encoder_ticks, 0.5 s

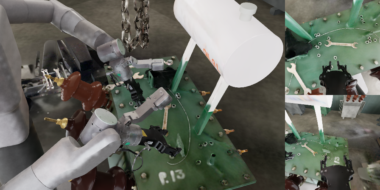R joints -6 20 -4 -126 31 62 -15, 459 -227 159, 80 10 -58, 14 -99 1, 70. L joints -61 35 81 -95 -116 40 57, 473 76 51, 40 -14 -91, -34 -94 -1, 26. Camera 211 -718 812, 24 72 -66, 95 -32 0
1979,2273,2007,613,2405,2748,1882,70,1349,2443,2973,969,724,2507,2698,26

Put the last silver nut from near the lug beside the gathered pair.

1979,2273,2007,613,2405,2748,1882,70,1361,2400,2963,990,688,2448,2770,26
